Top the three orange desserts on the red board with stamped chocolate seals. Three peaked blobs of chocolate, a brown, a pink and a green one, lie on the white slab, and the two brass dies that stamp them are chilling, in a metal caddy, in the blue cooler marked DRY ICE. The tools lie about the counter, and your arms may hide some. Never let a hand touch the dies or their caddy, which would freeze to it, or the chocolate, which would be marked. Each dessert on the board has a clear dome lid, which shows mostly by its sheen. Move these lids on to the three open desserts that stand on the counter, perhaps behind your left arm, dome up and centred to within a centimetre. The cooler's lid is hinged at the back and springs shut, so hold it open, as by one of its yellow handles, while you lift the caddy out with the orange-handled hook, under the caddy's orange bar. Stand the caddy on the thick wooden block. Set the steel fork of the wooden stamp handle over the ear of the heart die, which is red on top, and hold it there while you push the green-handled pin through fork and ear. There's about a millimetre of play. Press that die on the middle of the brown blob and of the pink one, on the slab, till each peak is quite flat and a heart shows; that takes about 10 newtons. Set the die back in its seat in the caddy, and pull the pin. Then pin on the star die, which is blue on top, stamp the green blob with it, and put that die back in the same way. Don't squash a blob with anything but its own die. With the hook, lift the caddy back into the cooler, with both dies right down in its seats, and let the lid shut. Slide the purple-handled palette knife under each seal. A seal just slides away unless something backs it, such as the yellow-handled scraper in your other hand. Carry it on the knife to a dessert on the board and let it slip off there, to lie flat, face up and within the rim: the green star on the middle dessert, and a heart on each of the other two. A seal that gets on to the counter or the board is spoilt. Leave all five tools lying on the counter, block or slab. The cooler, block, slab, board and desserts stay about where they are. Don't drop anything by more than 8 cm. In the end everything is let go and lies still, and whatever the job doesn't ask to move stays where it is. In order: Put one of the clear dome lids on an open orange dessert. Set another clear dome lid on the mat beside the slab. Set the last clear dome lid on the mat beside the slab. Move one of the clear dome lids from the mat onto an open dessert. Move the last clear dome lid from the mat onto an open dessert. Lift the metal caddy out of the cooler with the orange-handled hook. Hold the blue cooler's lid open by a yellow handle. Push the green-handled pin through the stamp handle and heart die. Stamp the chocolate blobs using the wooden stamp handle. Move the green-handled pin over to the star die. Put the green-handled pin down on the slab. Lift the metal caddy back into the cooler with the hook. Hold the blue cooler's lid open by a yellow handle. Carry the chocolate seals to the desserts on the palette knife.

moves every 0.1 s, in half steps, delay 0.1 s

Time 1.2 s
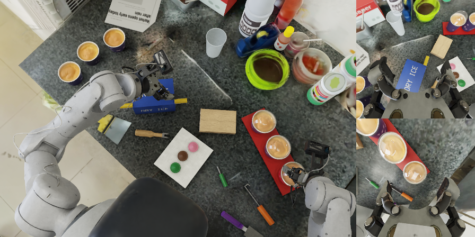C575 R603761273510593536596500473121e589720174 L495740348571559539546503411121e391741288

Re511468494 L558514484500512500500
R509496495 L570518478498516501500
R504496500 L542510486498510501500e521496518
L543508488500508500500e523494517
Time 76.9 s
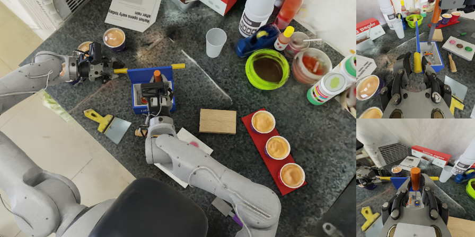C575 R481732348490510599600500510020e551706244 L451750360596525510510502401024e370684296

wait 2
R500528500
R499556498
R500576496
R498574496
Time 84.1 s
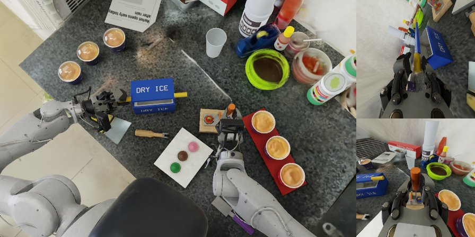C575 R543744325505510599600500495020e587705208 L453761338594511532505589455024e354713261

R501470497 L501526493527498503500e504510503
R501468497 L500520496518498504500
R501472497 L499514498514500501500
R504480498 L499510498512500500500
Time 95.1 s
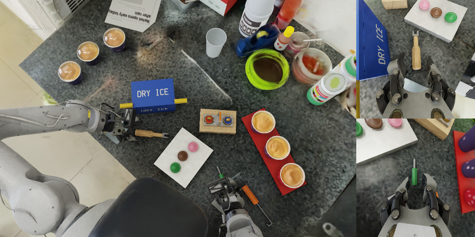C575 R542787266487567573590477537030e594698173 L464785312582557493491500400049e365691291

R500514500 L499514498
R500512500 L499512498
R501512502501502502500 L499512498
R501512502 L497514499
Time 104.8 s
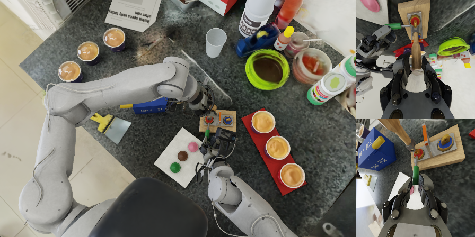C575 R525780305481560578588546486015e587718200 L528752325551586490518501598026e419710314

L501514497
L499518498
L500514500
L500512500
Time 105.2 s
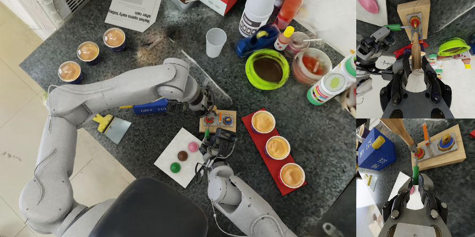C575 R525780305481560578588546486015e587718200 L528754325551586490518500598026e419713314

L500512500
L499514498e502518495
L499514498e502520492
L501508497
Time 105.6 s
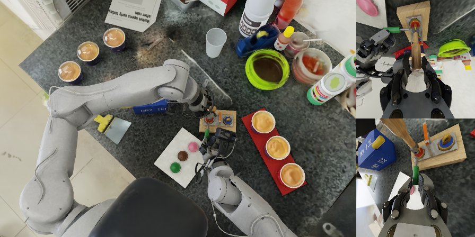C575 R525780305481560578588546486015e587718200 L528756326551586490518500598026e419714313

hold
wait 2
R499500503
R500502504502502499490
R501502515
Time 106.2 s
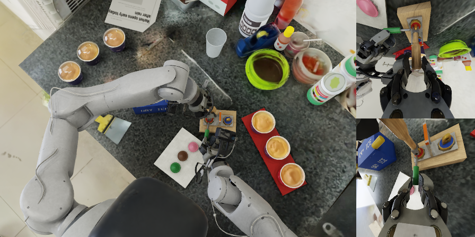C575 R525781306481560578588546486015e587718201 L528757325551586490518501598026e420715313

R504500523
R502498517
R504498516
R504498516
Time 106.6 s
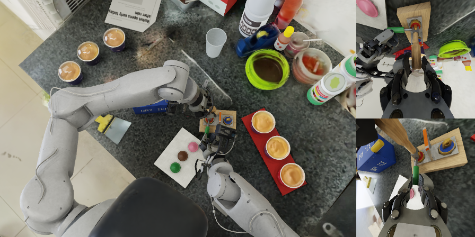C575 R525781309482559579588546486015e586718203 L528757325551586490518500598026e420716313

R505498518
R503498510
R503498510
R503498510
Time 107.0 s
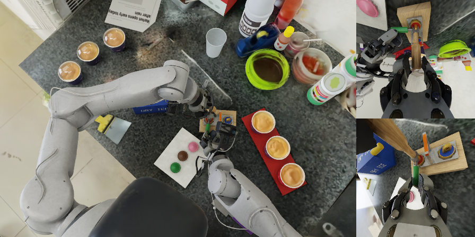C575 R526781311482559579588546486015e585718204 L528757325551586490518501598026e420716313

R504498511
R505498513
R504498511
R502498508
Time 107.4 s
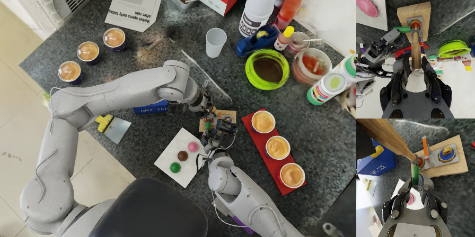C575 R526781313482559578588546486015e585718206 L528757325551586490518501598026e420716313

R502498504
hold
hold
R501498502500500500520
R501498502500500500520
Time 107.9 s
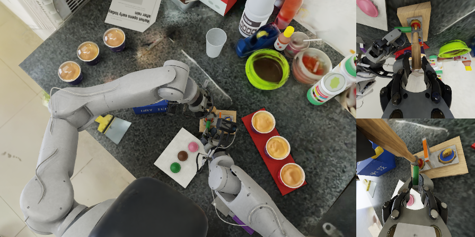C575 R526781314482559578588546486016e585718206 L528757325551586490518501598026e420716313

R501498502500500500516
hold
hold
hold
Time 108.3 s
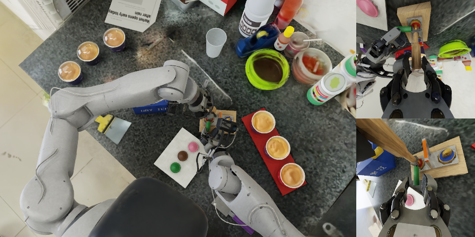C575 R526781314482559578588546486033e585718205 L528757325551586490518501598026e420715313

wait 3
R505484477
R511466453
R532468446503492494500 L500484500
R549478448506482485500 L500470500
R543494465503490489500 L502474504
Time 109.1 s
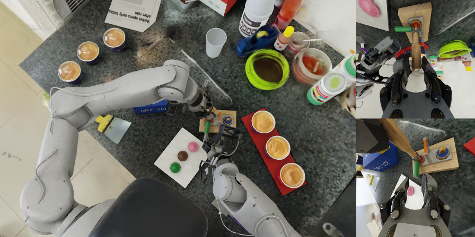C575 R529775306479558579590544492033e589714198 L528756325550586489519501598026e420715313

R548500471504488486500 L500474488
R553500464507478480500 L495472471
R550502475504488486500 L496476480
R540502478501492490500 L487490468
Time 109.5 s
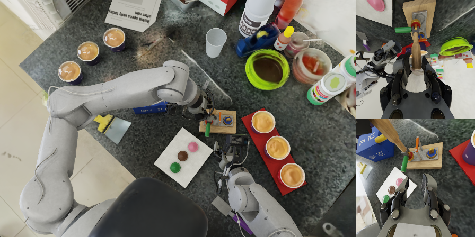C575 R538774300475557578594534505033e592708189 L528751321550586489519501598026e419714313

R539502476505486488500 L478498448
R549504473506484485500e504492452 L474500432500504500490
R553504471505484484500 L460500440
R551502472504486486500 L451502447500504500490
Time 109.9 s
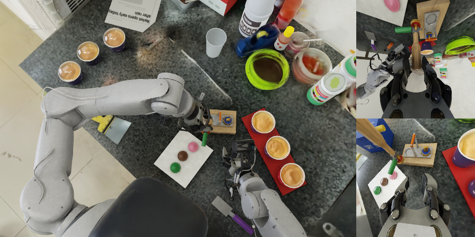C575 R545774295471557577595525517033e593705182 L523750311551586489519501598026e414715313

R551502472504486486500 L447502449500506500490
R534502483502492492500 L468500470
R534504483502492492500 L468500472
R533502477505488488500 L460500465500502500490
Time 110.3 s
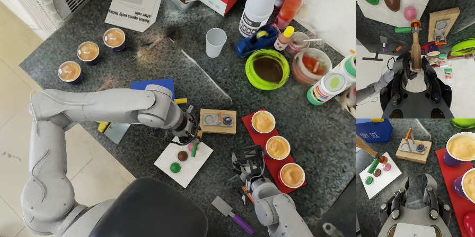C575 R552774291468557576595517528033e593703175 L515751302550586487522501597026e406715311

R542504477505490488500 L460502460
R533502482502492492500 L468500470502502499490
R522502490502496495500 L481500483
R519502489502494495500 L485504490499502498490
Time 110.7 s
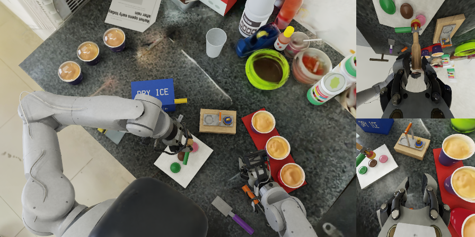C575 R558775287466557575593509536033e593702171 L508751295550586487524501597026e399714309

R522502486503492494500 L485508490
R527500487502494492500 L484510488
R521502488502496495500 L489508488
R516502491503496496500 L491506491
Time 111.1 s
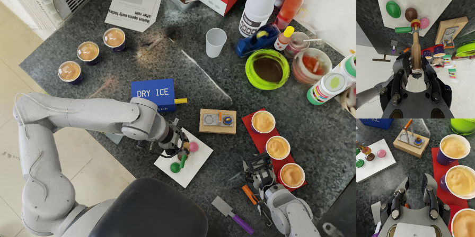C575 R562775285464557574591504541033e593702169 L505753293550585486525501597026e396714308

R514502492 L492506493
R512502493501498497500 L493506495501502502490
R512502493500496496500 L492504493
R511502492500496496500 L492504493
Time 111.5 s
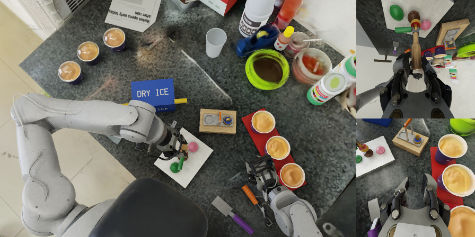C575 R564775284463558573590502544033e593701168 L503754291549586485526501597026e394714308

R511500494 L493504495
R507502496 L497502499
R504502498
R501502497
